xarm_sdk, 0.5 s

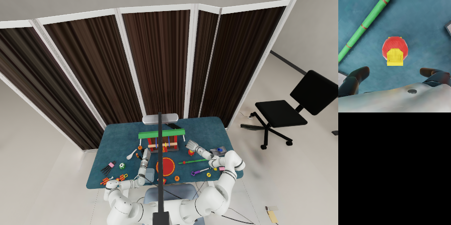R 480 -234 120, 17 -16 -97, 67 75 -1, 79, tips -1 84 130, -8 150 138, -14 82 80, -29 82 69, -48 84 66. L 478 242 87, 35 63 -69, 87 -49 -1, 38, tips -4 94 116, 13 125 138, 14 82 76, 29 81 63, 47 85 58. Camera -106 -20 1255, 69 -2 -73, -7 -100 -4
right.set_servo_cartesian([480.3, -234.2, 119.8, -179.7, 13.8, 138.3])
right.set_gripper_position(703)
right.move_thumb(-0.6, 83.6, 129.8)
right.move_index(-8.1, 150.3, 138.3)
right.move_middle(-13.6, 82.2, 79.8)
right.move_ring(-29.1, 81.9, 68.7)
right.move_little(-48.3, 84.2, 66.1)
left.set_servo_cartesian([478.5, 241.6, 87.0, -179.2, -46.2, 60.1])
left.set_gripper_position(335)
left.move_thumb(-3.6, 93.5, 115.6)
left.move_index(13.5, 124.7, 138.4)
left.move_middle(13.9, 82.4, 75.7)
left.move_ring(28.8, 81.4, 63.5)
left.move_little(46.8, 85.2, 58.1)

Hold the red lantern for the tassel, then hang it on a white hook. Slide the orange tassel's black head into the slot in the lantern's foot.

right.set_servo_cartesian([480.3, -234.3, 119.8, -179.7, 13.8, 138.3])
right.set_gripper_position(758)
right.move_thumb(-0.6, 83.9, 129.6)
right.move_index(-8.1, 150.2, 138.3)
left.set_servo_cartesian([490.7, 247.4, 82.8, -180.0, -44.6, 62.2])
left.set_gripper_position(390)
left.move_thumb(-3.6, 93.7, 115.3)
left.move_index(13.5, 124.4, 138.3)
left.move_middle(13.9, 82.4, 75.6)
